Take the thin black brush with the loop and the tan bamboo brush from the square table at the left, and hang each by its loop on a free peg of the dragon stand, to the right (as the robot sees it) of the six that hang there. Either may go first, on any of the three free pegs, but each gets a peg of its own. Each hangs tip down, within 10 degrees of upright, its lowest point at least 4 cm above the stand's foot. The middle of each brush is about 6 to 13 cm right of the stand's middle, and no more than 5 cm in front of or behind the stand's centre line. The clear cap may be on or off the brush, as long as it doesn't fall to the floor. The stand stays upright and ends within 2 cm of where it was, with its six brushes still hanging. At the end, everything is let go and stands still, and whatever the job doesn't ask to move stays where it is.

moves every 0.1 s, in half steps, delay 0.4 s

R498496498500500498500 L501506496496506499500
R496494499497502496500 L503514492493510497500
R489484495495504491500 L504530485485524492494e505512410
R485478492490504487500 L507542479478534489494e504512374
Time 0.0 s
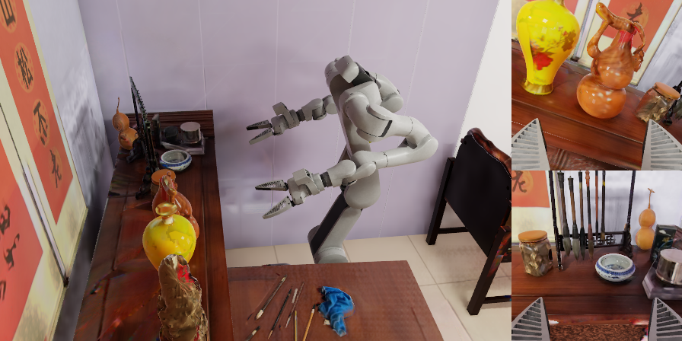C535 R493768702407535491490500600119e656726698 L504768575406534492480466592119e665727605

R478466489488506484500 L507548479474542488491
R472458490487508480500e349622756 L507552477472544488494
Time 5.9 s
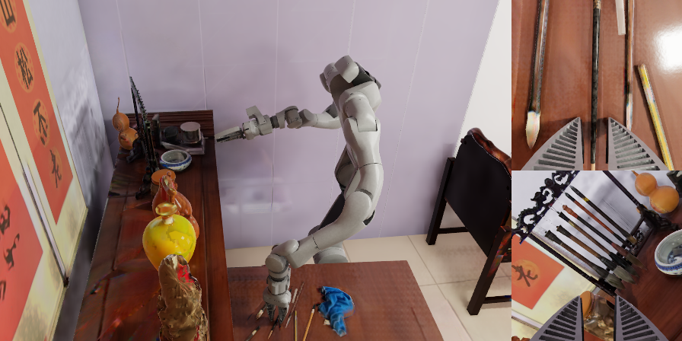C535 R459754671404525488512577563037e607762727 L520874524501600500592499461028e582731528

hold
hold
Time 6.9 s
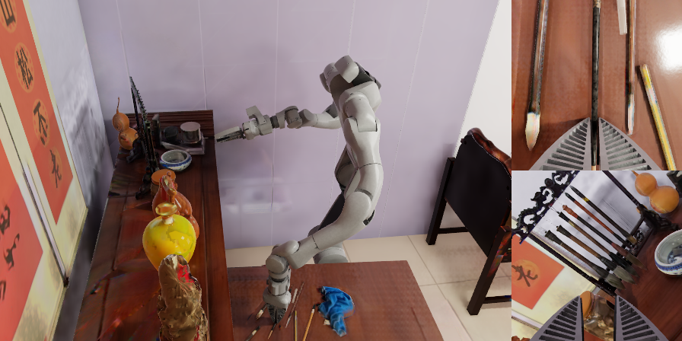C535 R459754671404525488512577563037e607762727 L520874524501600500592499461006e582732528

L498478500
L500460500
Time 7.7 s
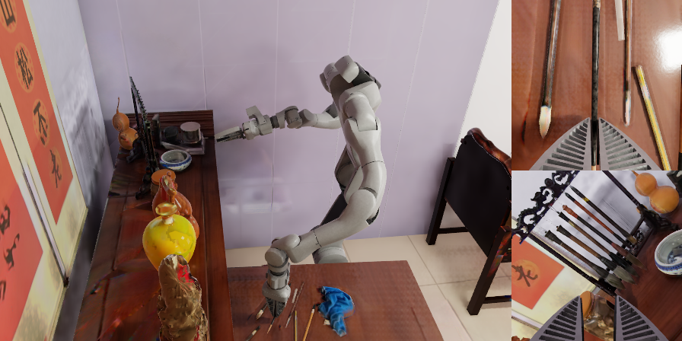C535 R459754671404525488512577563037e607762727 L519865525501600500592500460006e586726525

hold
hold
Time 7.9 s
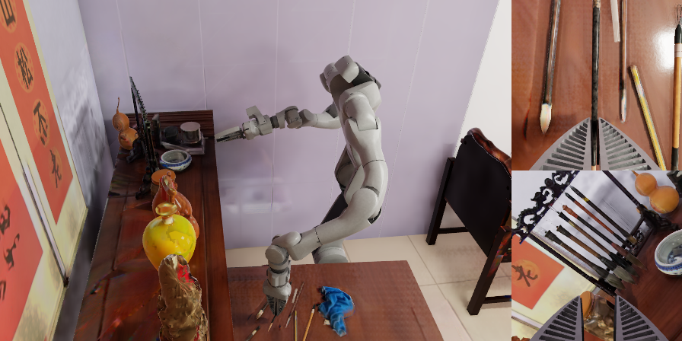C535 R459754671404525488512577563037e607762727 L520863524501600500592499460006e586725524

L495484507505498503495
L492470511505496507495
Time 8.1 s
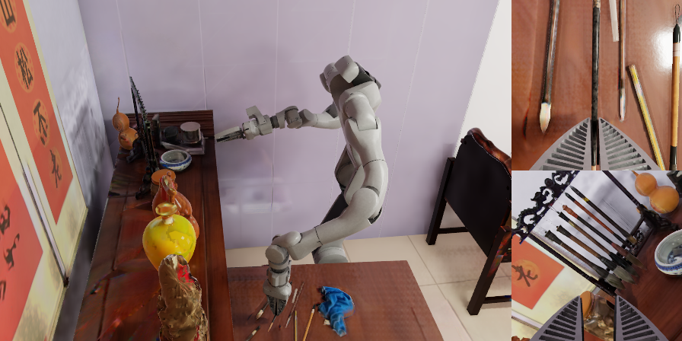C535 R459754671404525488512577563037e607762727 L520863524501600500592499460006e587725524

Re513504476 L483438523510490517495
Re518504469 L481412535516484524495
R502504500 L489400536518484526495
L504402542520484523495e598454496
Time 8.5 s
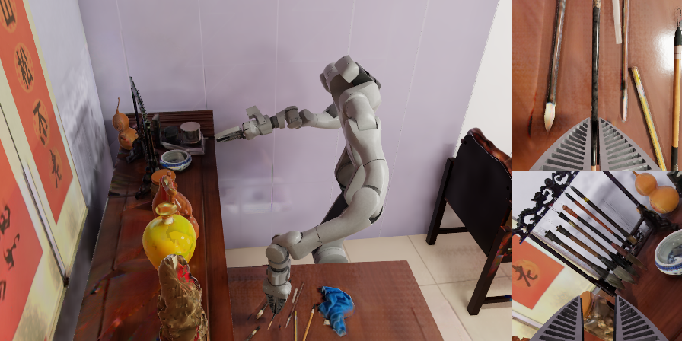C535 R459754671404525488512577563037e608762727 L518859525498600502592503462006e589722523

L511404551521482521495e625500510
Re518504467 L513406559525478523495
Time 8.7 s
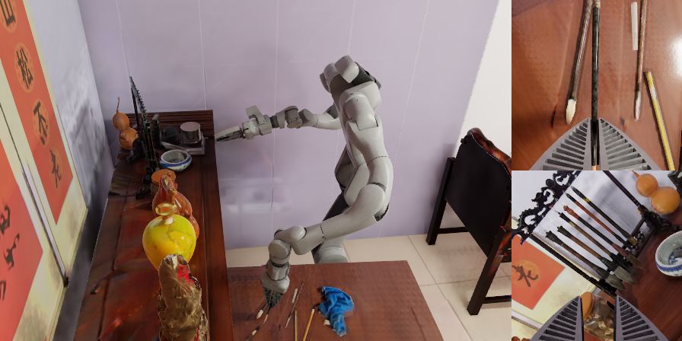C535 R459754671404525488512577563037e609762725 L511848529485599509594516469006e594714521

Re519504461 L500404559526478527495
R502504498 L486398555526478529495
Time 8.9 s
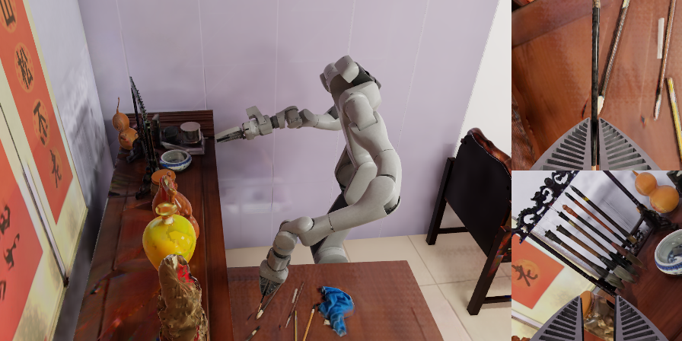C535 R459754671404525488512577563037e609762724 L506835531474596513592529475006e602709520

L462398558527478531495
L444404559525476533495
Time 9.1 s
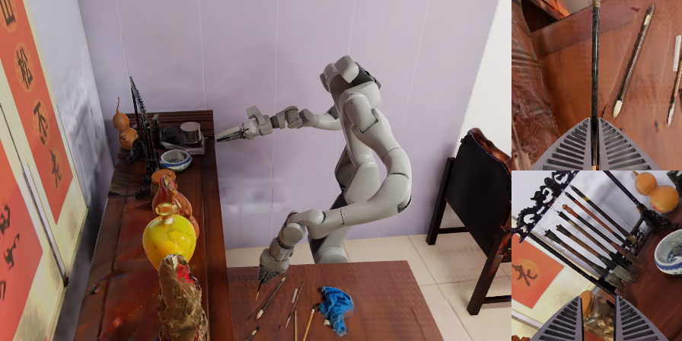C535 R459754672404524488511577563037e610763723 L505823537464591518591539484006e614709521

Re515502465 L422412560525476535495
Re517502463 L408422562525476535495
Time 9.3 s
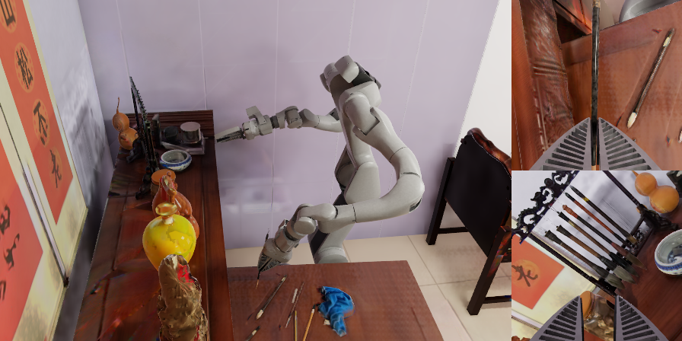C535 R459754671404525488512577563037e611763721 L503812542453585523587550495006e624712524

L394436562523476535495
L384442561521478535495
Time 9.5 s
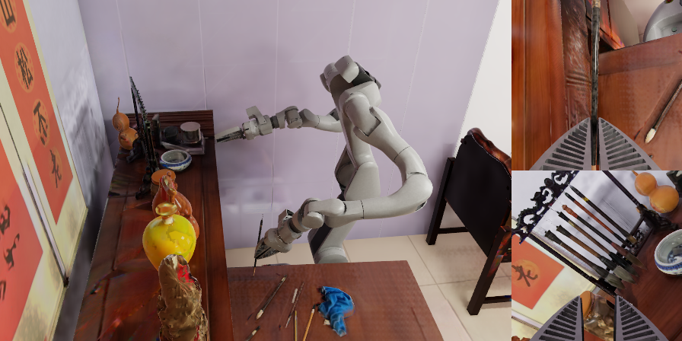C535 R459754671404525488512577563037e612763720 L498802548442577526581559506006e630715528

L384448567521478535495
Re512500470 L387450573521478533495
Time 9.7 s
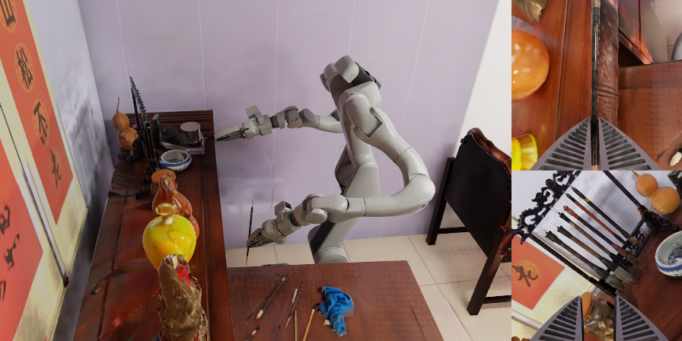C535 R459754671404525488512577563037e613763718 L489795554431567527572567518006e632720530

Re513500466 L402454591519480532495
L413456599516482530495
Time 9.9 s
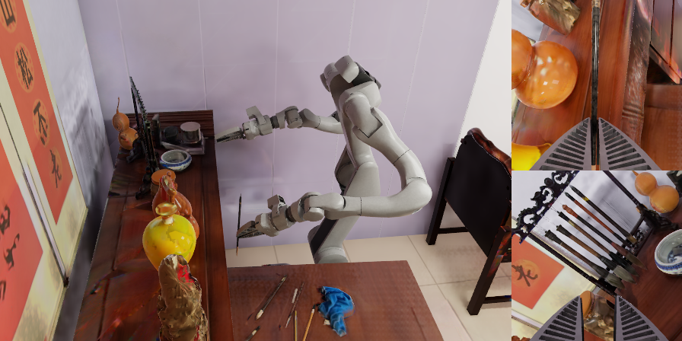C535 R459754671404525488512577563037e613763717 L479791562422556526562573529006e630727533

L437466612516486526495
L450470616513486522495
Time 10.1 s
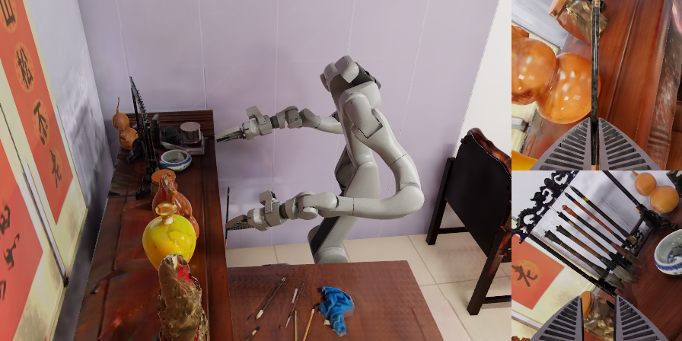C535 R459754671404524488511577563037e614763715 L468789570414546524552576539006e625735535

L463480623511488519495
Re510498472 L467482622510488517495
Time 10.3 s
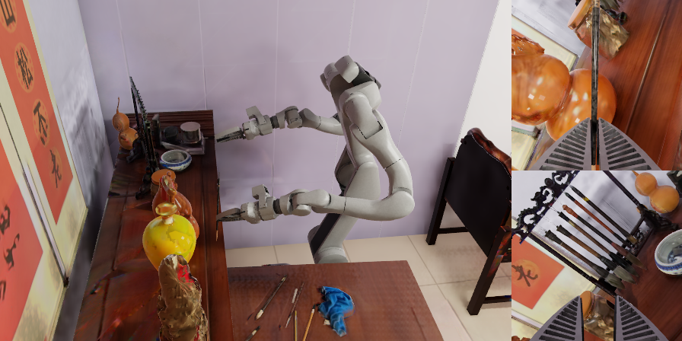C535 R459754671404525488512577563037e615763713 L461786581409536522542578546006e620743540

R499504494e511498466 L471488619510488517495
R500512488 L471488621512488516495
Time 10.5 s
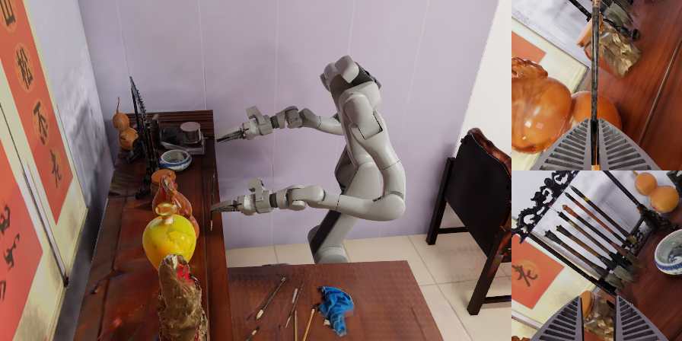C535 R459754671404525488512577563037e615763713 L457785594406528519534579551006e615751547

R501520476 L472492617512490514495
R502526469 L474492613510490513495
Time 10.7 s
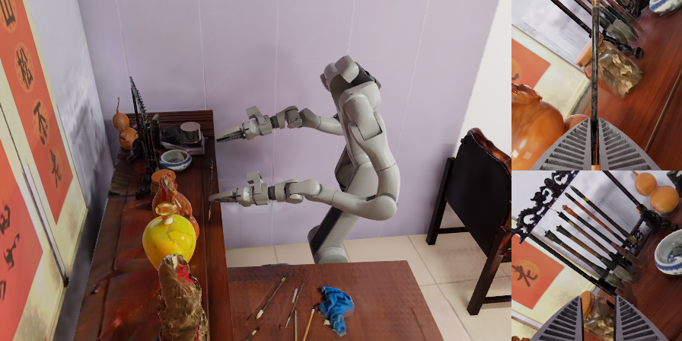C535 R459754671404524488511576563037e615763711 L454784608404522517528579555006e611758556

R499520476 L479494580507492509495
R499512482e508498473 L485494551505494505495
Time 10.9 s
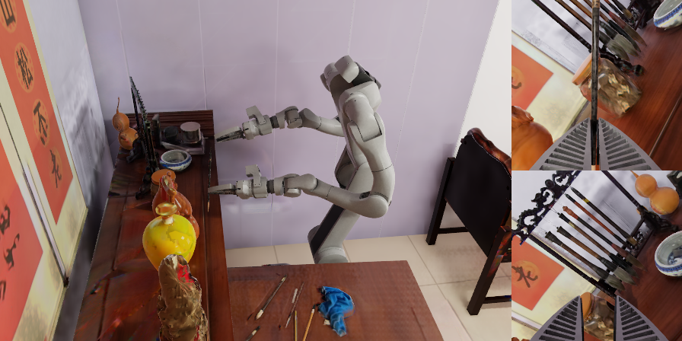C535 R459754671404524488512577563037e616763709 L452783621402516514521578559006e607764565

R498502488e507498477 L491494522
R501504492 L495496509
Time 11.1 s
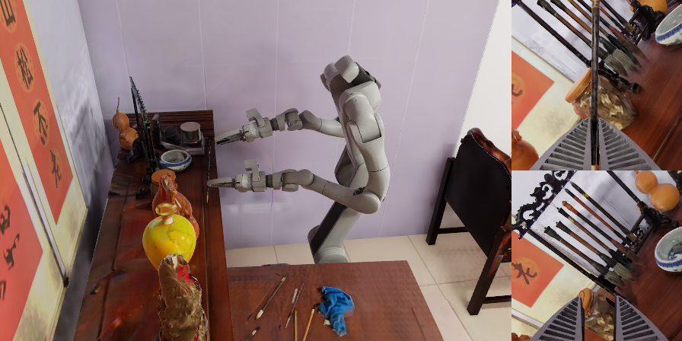C535 R459757668404525488512576564037e617763708 L450783632401511511516577562006e603767575

R501504494 L496496501
R501502494
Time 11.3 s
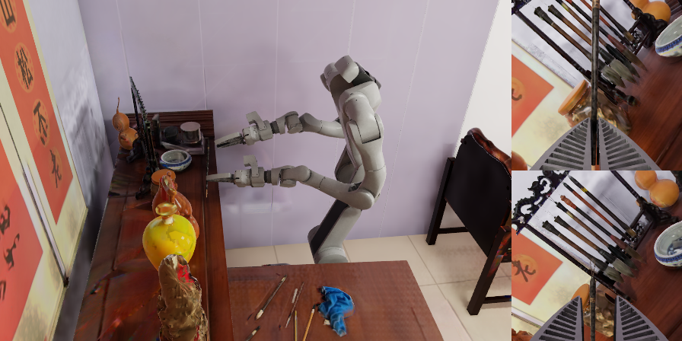C535 R459758667404524489512576563037e617762706 L449783638401509509513576564006e601768580

R501502494
R501502494
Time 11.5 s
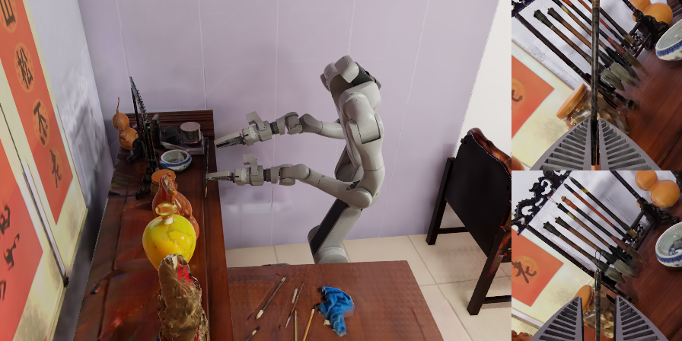C535 R459758666404524489512577563037e618762705 L449783639401509509513576564006e600769582

R501502496
hold
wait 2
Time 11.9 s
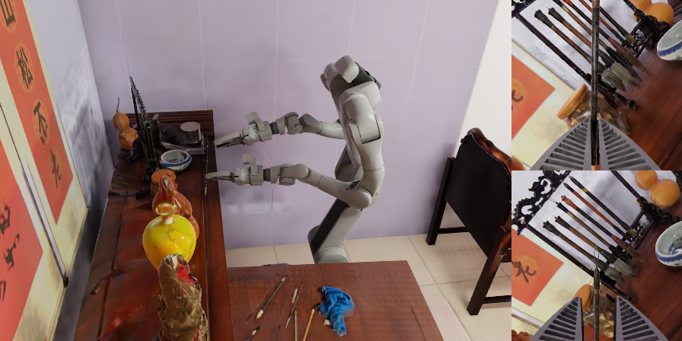C535 R459759666404525488512577563037e618762705 L448782639401509509513576564006e600769582

hold
R488502498
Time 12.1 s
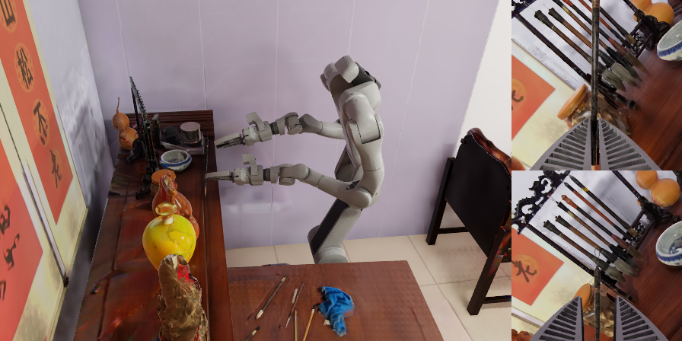C535 R459759666404525488512577563037e618762704 L448782639401509509512576564006e600769582

R475506495
R455506494500500500492
R442510492500500500492
R447504496498502502494e453514470
R457500498e466510475
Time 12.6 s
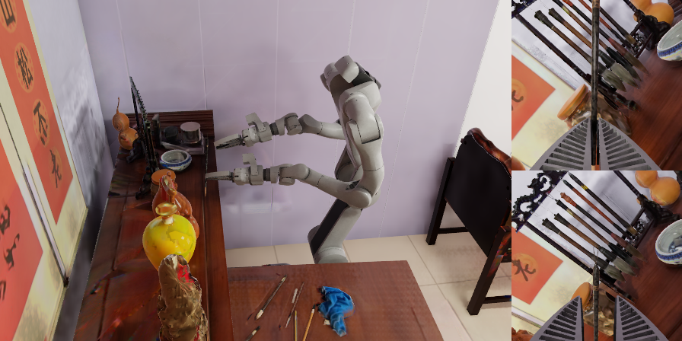C535 R457760665404525488512576564037e616763703 L448782639401509509512576564006e600769582

R476498503500502502473
R489494506500500502474
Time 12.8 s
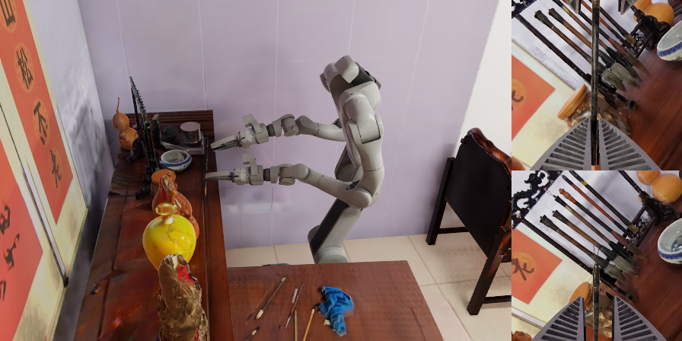C535 R452762664404526488512576564028e611765701 L448782639401509509512576564006e600769582

R495494505500500500493
R495494507500500500493
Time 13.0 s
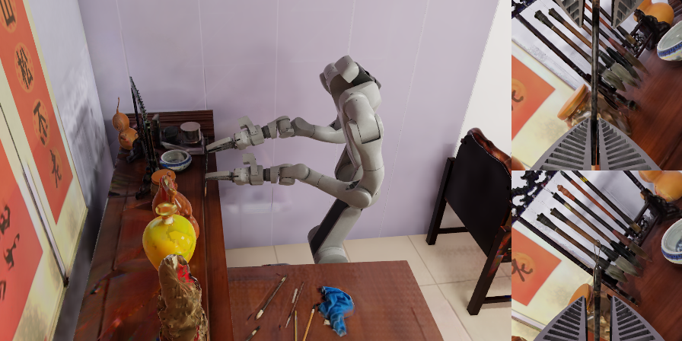C535 R448763663404525488512577563026e608766699 L448782639401509509512576564006e600769582

R495494507500502500493
R495494507
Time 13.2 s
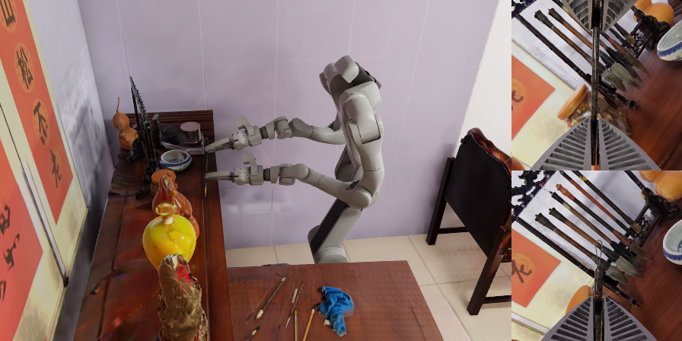C535 R447763663404525488512576563008e607766699 L448782639401509509512576564006e600769582

R497496505
R498496502
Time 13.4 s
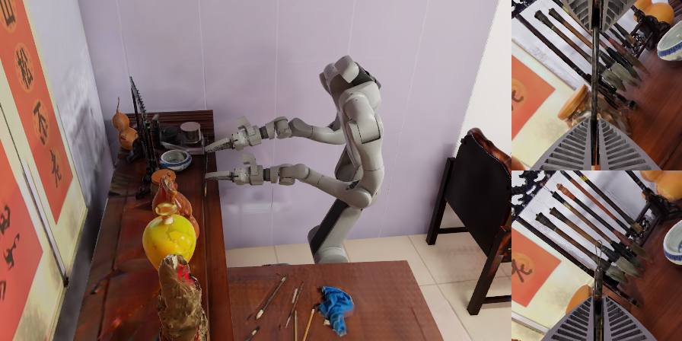C535 R447763663404525488512576564008e607766699 L448782639401509509512576564006e600769582

R498496502
R498496502
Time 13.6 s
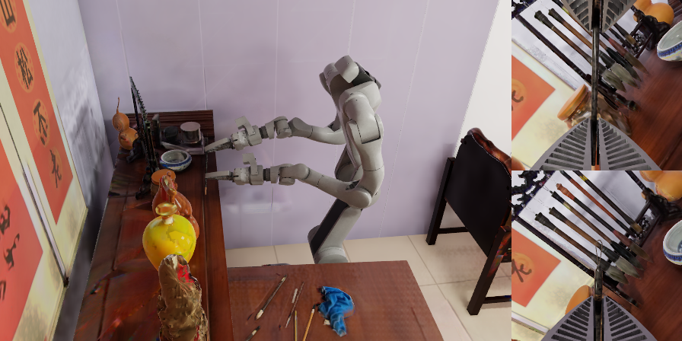C535 R447763663404525488512576564008e607766699 L448782639401509509512576564006e600769582

hold
hold
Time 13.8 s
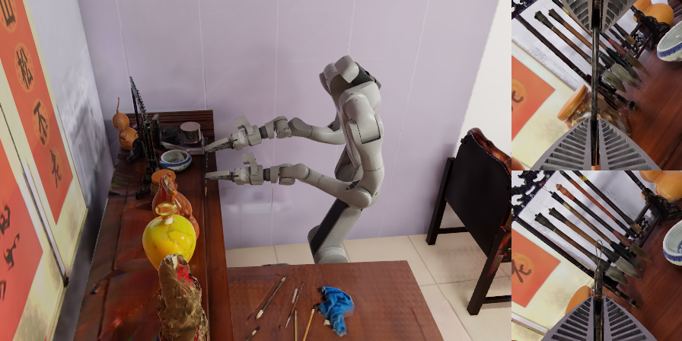C535 R447763663404525488512576564008e606766699 L448782639401509509512576564006e600769582

hold
hold
hold
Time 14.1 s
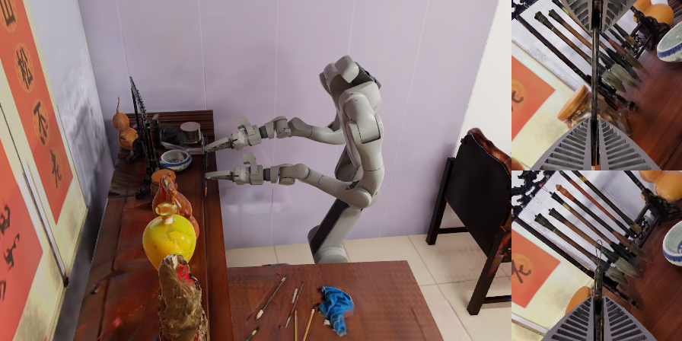C535 R447762663404525488513576564008e606766699 L448782639401508509512576564006e600769582

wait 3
L502502498500500500525
L502502498500500500525
L500502498500500500519
R501506496
R501506496
R501506496
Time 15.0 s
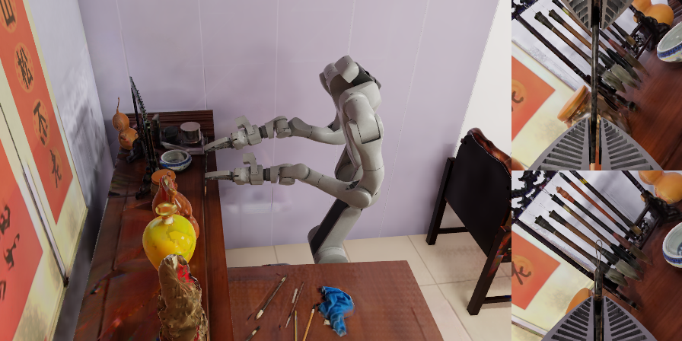C535 R446761664404525489512576563008e606766698 L448782639401508509512576564027e600769582

R502504498
R485500494 L516498500
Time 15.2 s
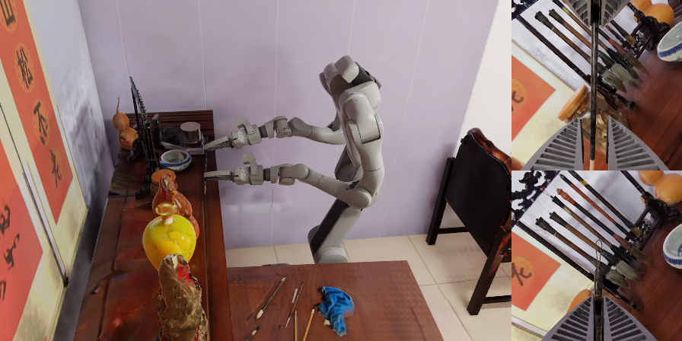C535 R446761664404525489512576563008e606766698 L448782639401508509512576564029e600769582

R467496495 L532496497
R447464526515492506493 L566494480497504496507
R435436554528486512493 L592496465495506493507
R434416572541482516493e404510574 L597508427487510482505
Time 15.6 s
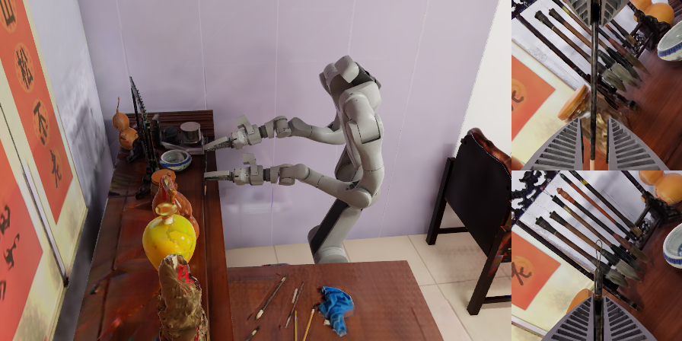C535 R446762663404525488512576564008e605766698 L449782639401509509513576564029e601769582

R434408576545480520493e401500587 L589516404482516472500
R436408578547480519493 L586510395480518473500
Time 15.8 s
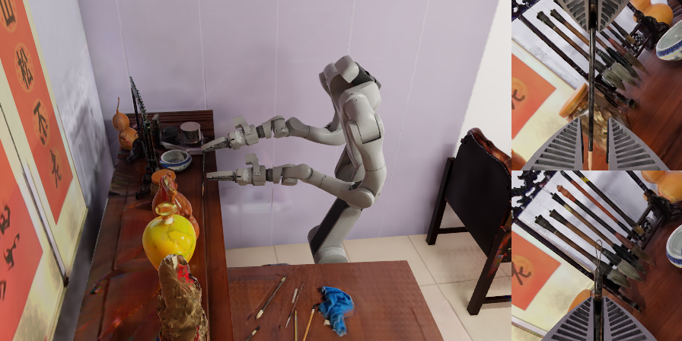C535 R441760665404525488511574566008e599768700 L454781638401509510514576564032e606767579

R435414580549480517493 L591512402482520470500
R424430588550478513493 L592516406482520470500
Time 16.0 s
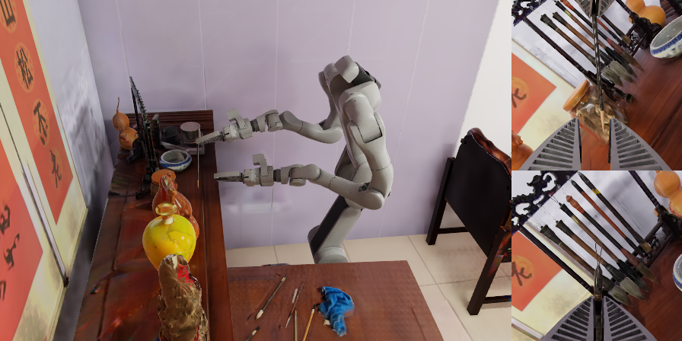C535 R434753673403522485503565576008e590769707 L464782631402515513520577560036e615764571

R412446593550480509493 L592518408482520470500
R401468599547482505493 L593528414481522468500
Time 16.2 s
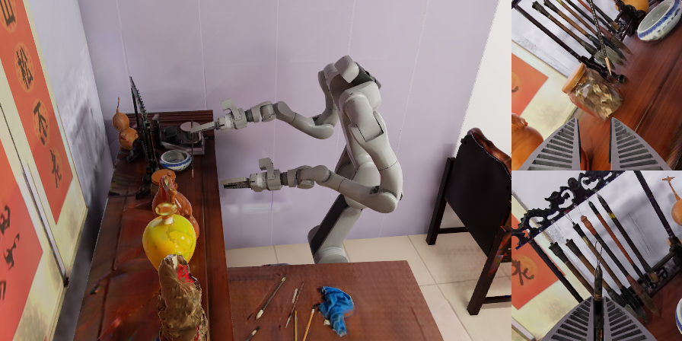C535 R428743681403517482493552585008e580768716 L471782618405526516530579553036e622757559

R394482604547484501493 L593536416481522468500
R389492589540488500493 L591546414483520468500
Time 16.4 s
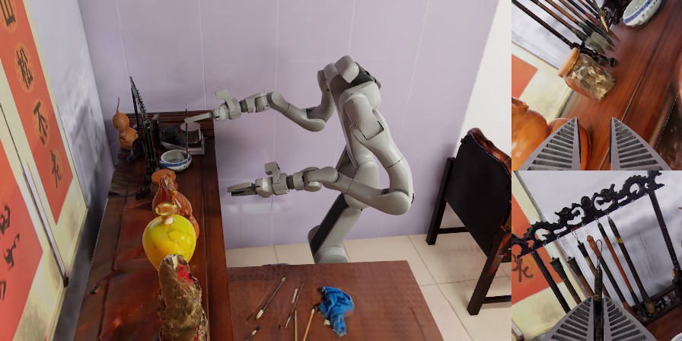C535 R420736690404516477484537592008e570763728 L479783606409536519541579546036e628746548

R390492566533490501493 L590556412483520466500
R416482534517496504493 L584564407483520466500
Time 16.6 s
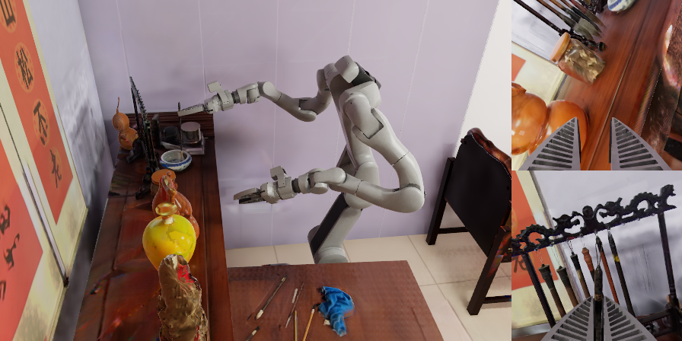C535 R411734698406519472476522595008e561756738 L486784595414547522552577538036e634733540

R439474513505502505493 L579566406483518468500
R471484496 L573570405481518468500
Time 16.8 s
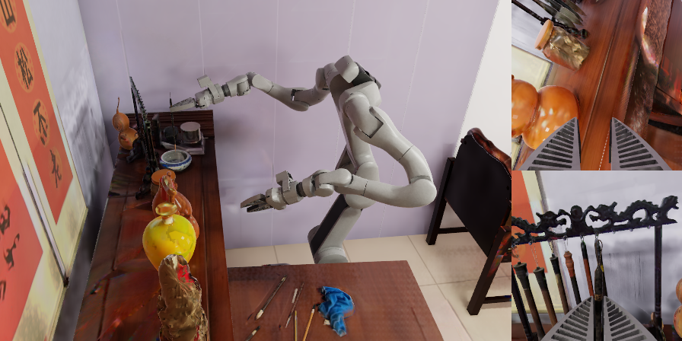C535 R401735706408524470471508595008e552748745 L494787585421556524561573529036e639722536

R490490497 L571574405481518468500
R496496501 L567572403482518470500
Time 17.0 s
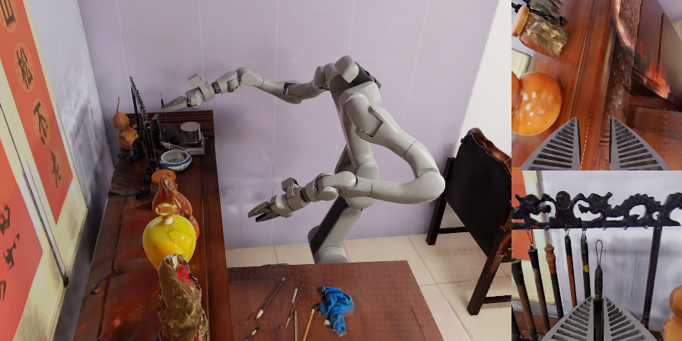C535 R392735710408526470469501595008e546743746 L502793575430567525571567520036e642714534

L567570403484518470500
L567570402484518470500
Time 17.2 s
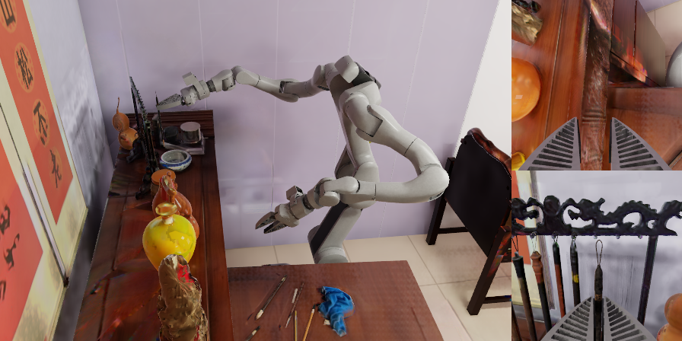C535 R388734709408525470469501595008e543742746 L509799565439575525579560512036e642709532

L564568400482518470500
L562568400480518471500
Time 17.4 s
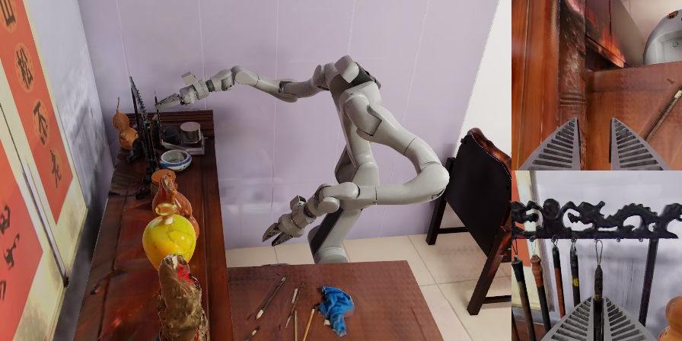C535 R388734709408525470469501595008e542741745 L515806555449583523585552503036e639705530

L562566396480520471500
L564566398482520470500
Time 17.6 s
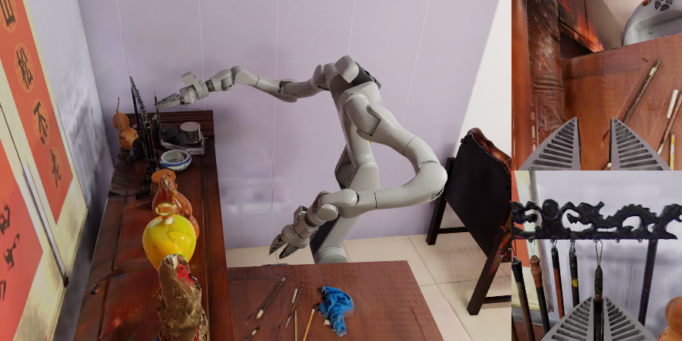C535 R388733709408525470469501595008e542741745 L522813545459589521590543495036e635703527

L564566396482518470500
L555560403482518474500
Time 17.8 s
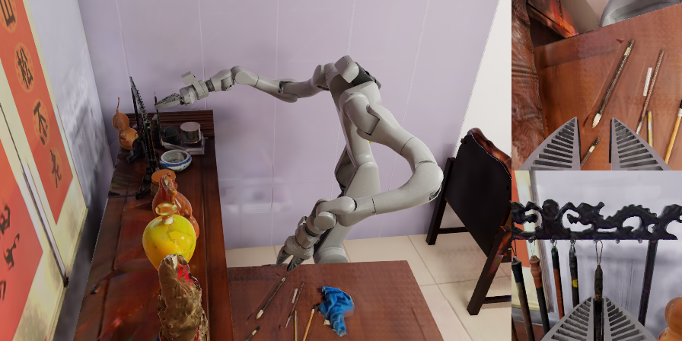C535 R388733709408525470469500595008e542741745 L528820534470594516594533487036e630700524

L549554408482518476500
L531536433488512484500
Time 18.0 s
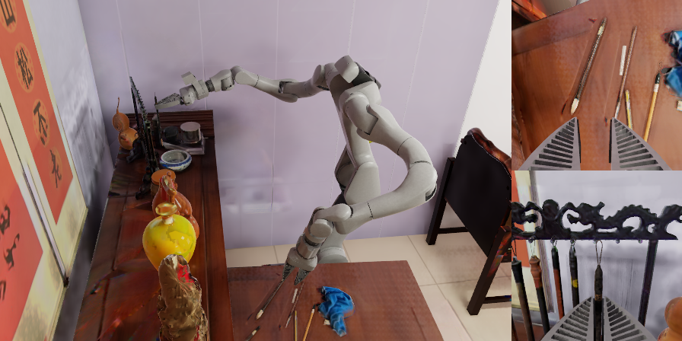C535 R388733709408525470469500595008e542741745 L535827524481597512595521479036e623699522

L514520454492508489500
L503508479495504495500e490512499
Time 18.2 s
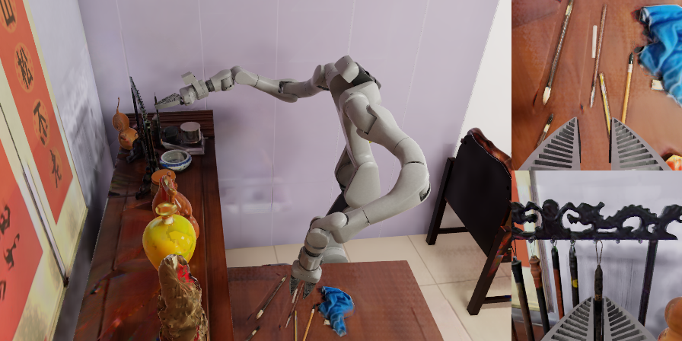C535 R388733709408525470469500595008e542741745 L542834514491599507595510472036e616698520

L497500492e506514501
L490496501
